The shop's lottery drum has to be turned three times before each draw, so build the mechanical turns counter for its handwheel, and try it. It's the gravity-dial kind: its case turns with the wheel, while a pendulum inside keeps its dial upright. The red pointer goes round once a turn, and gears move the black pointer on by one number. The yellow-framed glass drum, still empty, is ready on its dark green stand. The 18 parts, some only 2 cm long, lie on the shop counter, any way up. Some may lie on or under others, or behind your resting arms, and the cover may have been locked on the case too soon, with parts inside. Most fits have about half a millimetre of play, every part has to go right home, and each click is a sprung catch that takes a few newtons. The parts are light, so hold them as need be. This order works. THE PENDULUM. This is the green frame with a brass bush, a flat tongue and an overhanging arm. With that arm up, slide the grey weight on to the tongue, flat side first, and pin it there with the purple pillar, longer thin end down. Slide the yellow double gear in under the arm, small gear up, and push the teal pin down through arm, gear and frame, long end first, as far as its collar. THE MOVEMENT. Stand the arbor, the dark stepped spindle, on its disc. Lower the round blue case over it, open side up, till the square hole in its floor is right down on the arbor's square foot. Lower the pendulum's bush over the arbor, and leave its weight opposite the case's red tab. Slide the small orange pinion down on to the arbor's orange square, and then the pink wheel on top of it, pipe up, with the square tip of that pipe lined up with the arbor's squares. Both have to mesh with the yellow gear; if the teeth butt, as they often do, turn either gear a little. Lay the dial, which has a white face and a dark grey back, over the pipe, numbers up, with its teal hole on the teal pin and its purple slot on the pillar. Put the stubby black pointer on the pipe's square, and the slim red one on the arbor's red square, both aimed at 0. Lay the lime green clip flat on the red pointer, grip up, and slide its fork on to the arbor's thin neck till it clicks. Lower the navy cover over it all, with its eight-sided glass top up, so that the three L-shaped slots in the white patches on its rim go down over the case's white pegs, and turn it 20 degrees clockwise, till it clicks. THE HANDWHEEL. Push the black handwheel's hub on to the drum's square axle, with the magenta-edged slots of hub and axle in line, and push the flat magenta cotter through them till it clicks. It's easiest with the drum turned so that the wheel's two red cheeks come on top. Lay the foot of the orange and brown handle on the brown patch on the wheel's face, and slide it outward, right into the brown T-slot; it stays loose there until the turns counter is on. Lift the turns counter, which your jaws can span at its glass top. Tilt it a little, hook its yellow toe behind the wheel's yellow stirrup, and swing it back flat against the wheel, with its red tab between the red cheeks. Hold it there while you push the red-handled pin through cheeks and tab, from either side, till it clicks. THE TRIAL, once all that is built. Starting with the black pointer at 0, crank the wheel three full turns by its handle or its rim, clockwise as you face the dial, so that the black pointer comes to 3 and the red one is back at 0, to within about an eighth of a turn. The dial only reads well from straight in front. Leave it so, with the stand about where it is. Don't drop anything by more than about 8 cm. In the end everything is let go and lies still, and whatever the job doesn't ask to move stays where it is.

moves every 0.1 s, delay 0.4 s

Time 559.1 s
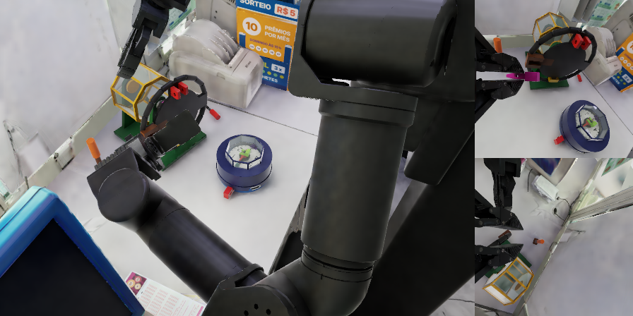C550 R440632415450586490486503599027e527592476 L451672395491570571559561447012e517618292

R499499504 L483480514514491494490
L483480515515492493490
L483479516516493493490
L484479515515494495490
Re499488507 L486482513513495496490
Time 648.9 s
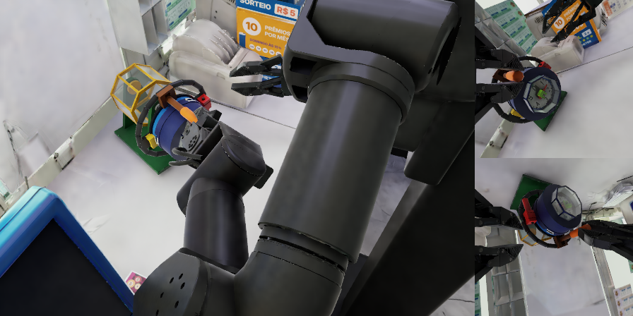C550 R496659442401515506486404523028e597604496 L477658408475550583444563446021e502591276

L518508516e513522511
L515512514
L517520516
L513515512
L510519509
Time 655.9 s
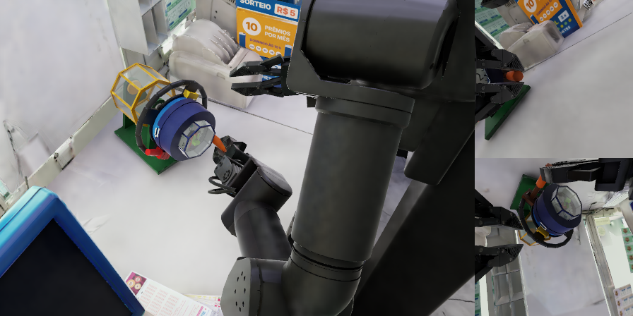C550 R496659442401515506486404523028e597604496 L490695422477548585444565448021e519620294

L477505478
L475500475
L477501478
L478495480e496491490
L477489478
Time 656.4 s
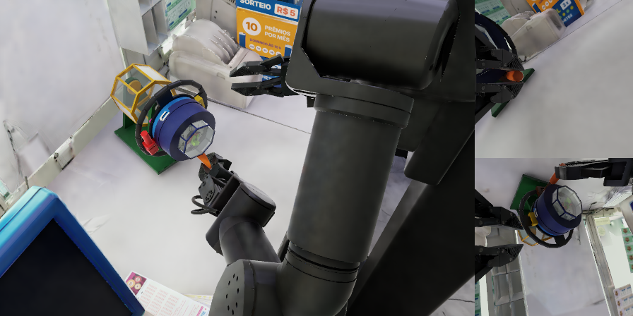C550 R496659442401515506486404523028e597604496 L481701413477548584444564448021e516617292

L480491482
L484485485
L482478482
L480469482
L485465486
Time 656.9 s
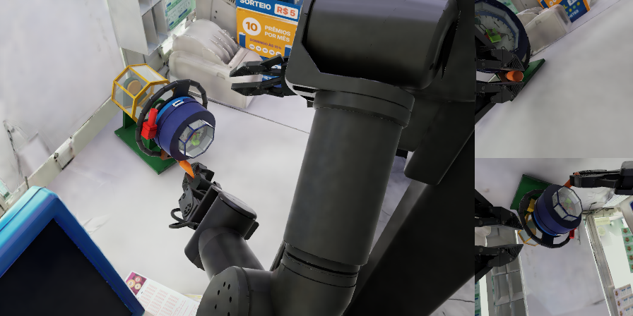C550 R496659442401515506486404523028e597604496 L471699403476549584444564447021e513612287

L491462491
L495460495
L499475499
L501490501
L501497501
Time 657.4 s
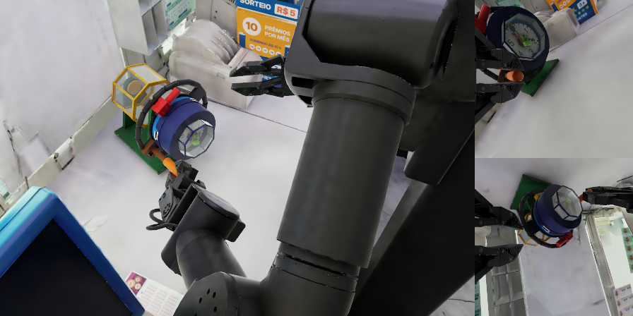C550 R496659442401515506486404523028e597604496 L464686395476550583445564446021e509603280

L501497501
L501497502
L501498502
L501498501
L501498501
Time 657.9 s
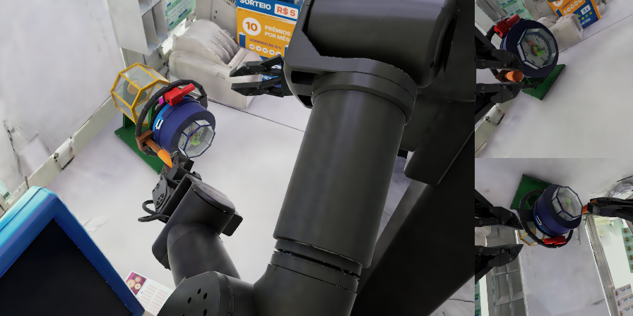C550 R496659442401515506486404523028e597604496 L463679394476550583444563446021e507596277

L501499501
hold
L503484504
L506469506
L511464511
L514467514
L519471518
L521474520
L523482522
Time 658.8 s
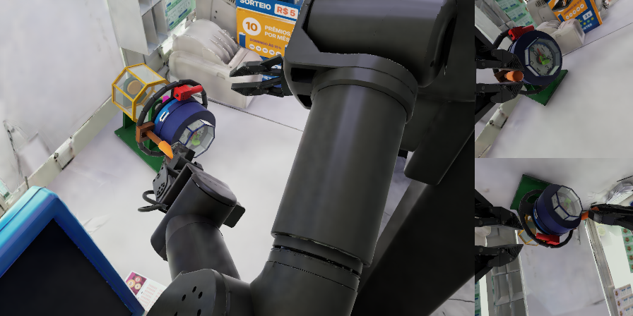C550 R496659442401515506486404523028e597604496 L464671396476550583445563446021e506592275

L525488524
L516494516
L516499516
L520503520
L517502516
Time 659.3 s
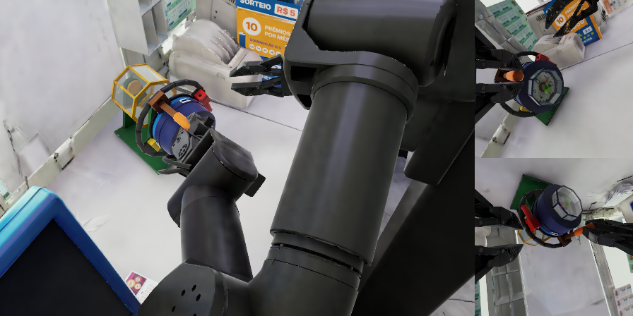C550 R496659442401515506486404523028e597604496 L474659406476549583444563446021e505592275

L516507516
L520513520
L515510515
L513514513
L516522516
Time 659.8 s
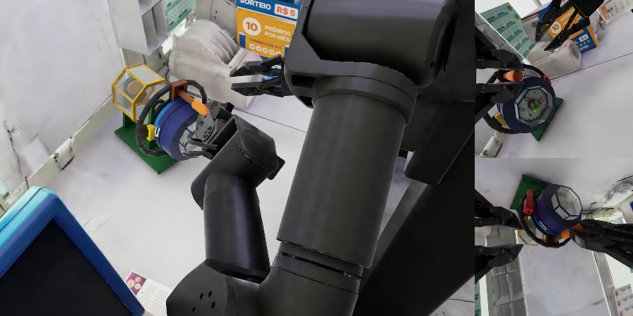C550 R496659442401515506486404523028e597604496 L483658414476549584444563447021e509601279

L512517512e515518512
L509520509e515515511
L510528510
L508522507
L504524503
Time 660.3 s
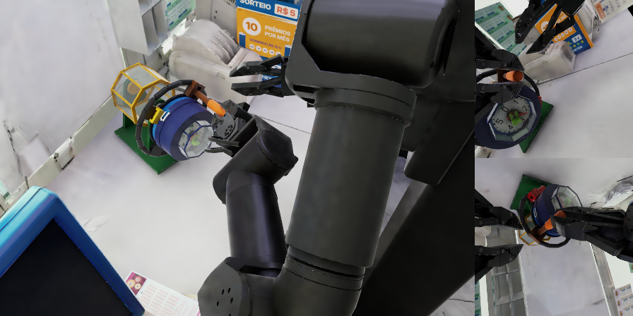C550 R496659442401515506486404523028e597604496 L491666422476549584443563447021e515611285

L503533502
L502526500
L498527496
L495535493
L496528493
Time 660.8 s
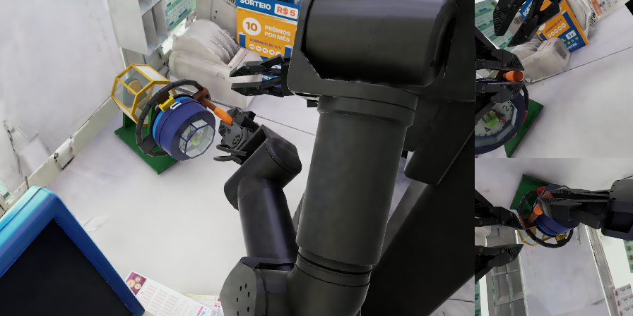C550 R496659442401515506486404523028e597604496 L494675425476548584443564448021e520616290

L491527490
L487532485
L488527487
L484524483497498500490
L479525478
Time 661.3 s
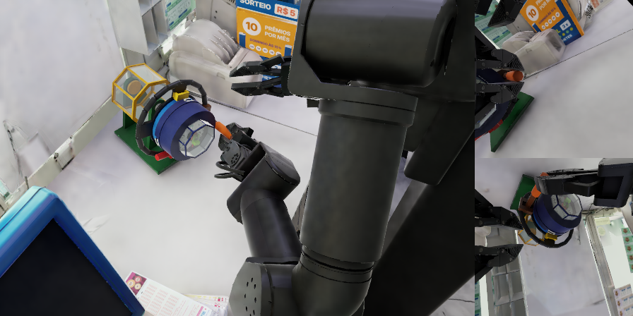C550 R496659442401515506486404523028e597604496 L494687425476548585444564448021e522620293

L482522480497498500490
L478518477497498501490
L474515473
L476515476497498501490
L474509475497498501490
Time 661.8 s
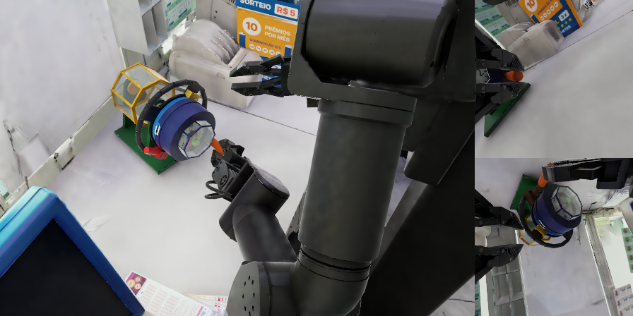C550 R496659442401515506486404523028e597604496 L488697420477547585444565449021e521620294

L472503473
L474504476497499502490
L476497479498499502490
L475491477
L479493481
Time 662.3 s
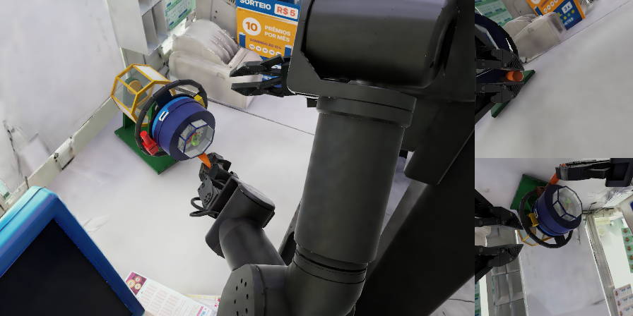C550 R496659442401515506486404523028e597604496 L480701411477547585445566449021e519618292

L481487484
L481479482
L479470481
L484467485
L490464491
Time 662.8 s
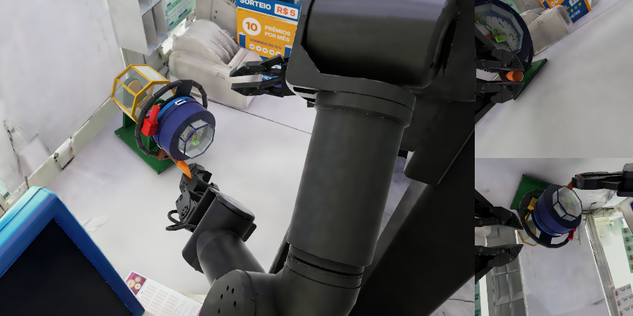C550 R496659442401515506486404523028e597604496 L471698402476548584444564447021e515613287

L495462495
L498477499
L500492500
hold
hold
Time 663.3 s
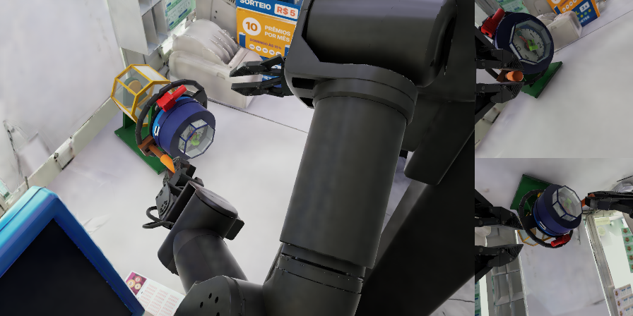C550 R496659442401515506486404523028e597604496 L463682395475549584445564446021e509601279

hold
hold
L499500500499500500518
L499500500499500500518
L498500499500500500514
L497502498500499500505
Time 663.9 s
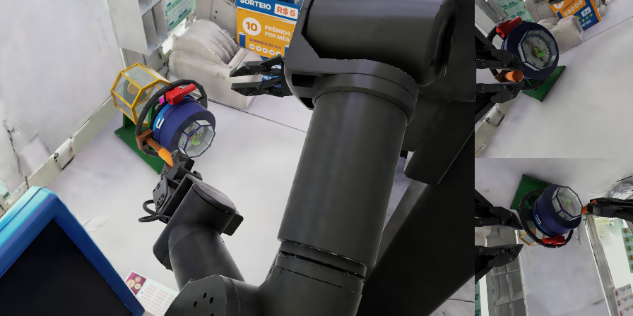C550 R496659442401515506486404523028e597604496 L463678395476549584444564447021e508597277

L497503497
L499503498
hold
hold
hold
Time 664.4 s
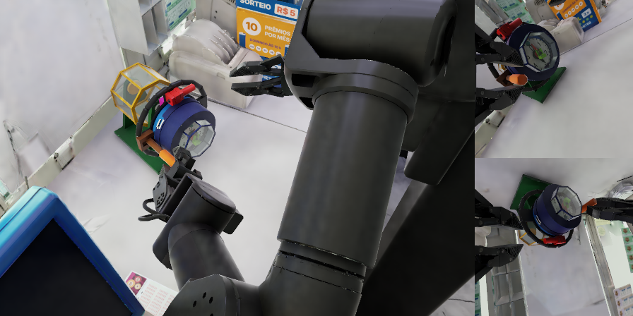C550 R496659442401515506486404523028e597604496 L463678395476548584444564447037e508597277

hold
L504493487
L507485475
L511484468
L510491477
L521503494
L530509507
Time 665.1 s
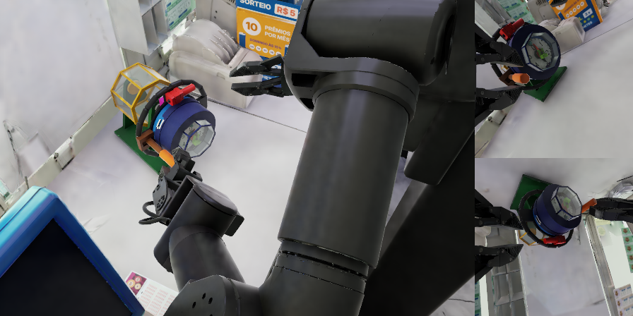C550 R496659442401515506486404523028e597604496 L463676392475548584445565447037e508594275

L526508508
L523509512
L524512517
L528513521
L519509515
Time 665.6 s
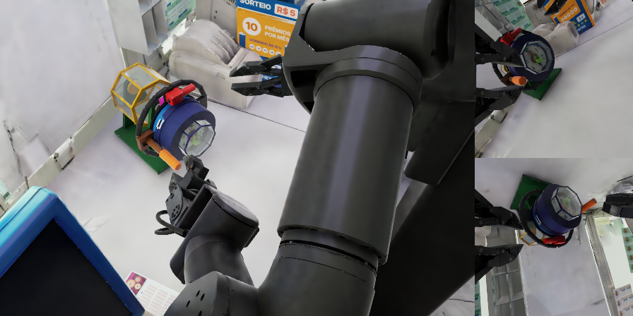C550 R496659442401515506486404523028e597604496 L471675386475549584444564446037e508587271

L515508512
L514508511
L515507511
L512506509
L509505507
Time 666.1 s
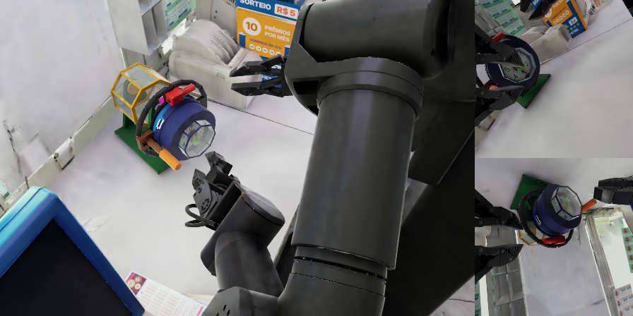C550 R496659442401515506486404523028e597604496 L482680394476549584444564447037e514596273

L507504506
L506503505
L506503504
L506503504
L506504504
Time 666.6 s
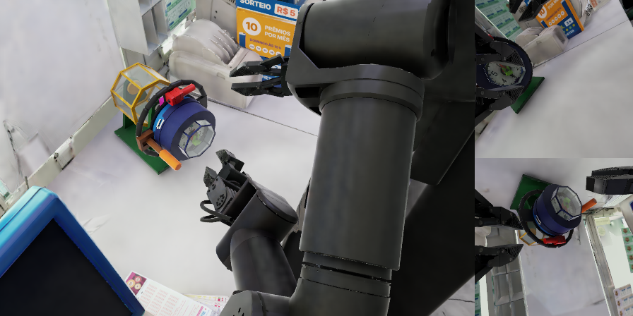C550 R496659442401515506486404523028e597604496 L488683398476549584445564447037e518601276

L505503503
L502501502
hold
hold
hold
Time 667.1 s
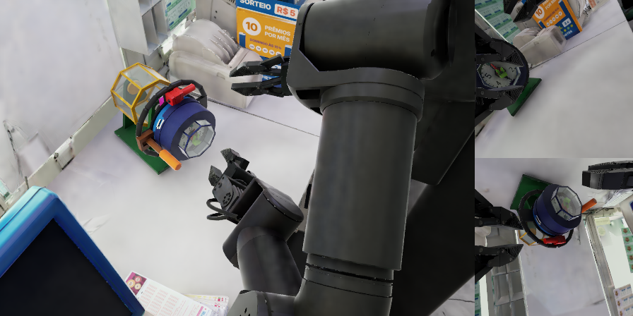C550 R496659442401515506486404523028e597604496 L490685400476549584445564447037e520603277

hold
hold
hold
hold
hold
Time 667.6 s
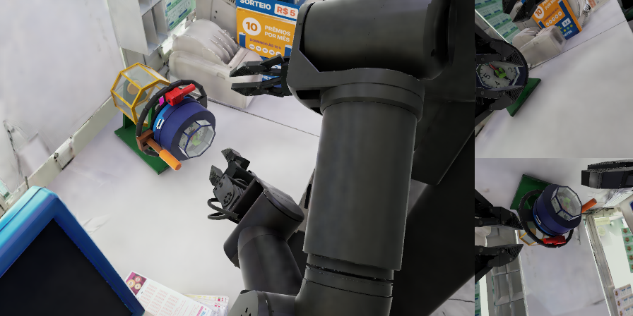C550 R496659442401515506486404523028e597604496 L490685400476549584445564447037e520603277

hold
hold
hold
hold
hold
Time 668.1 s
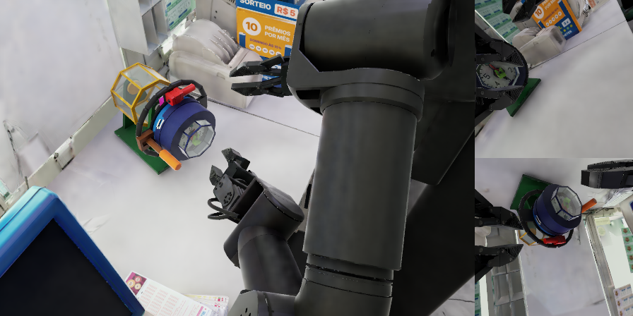C550 R496659442401515506486404523028e597604496 L491685400476549584445564447037e520603277

hold
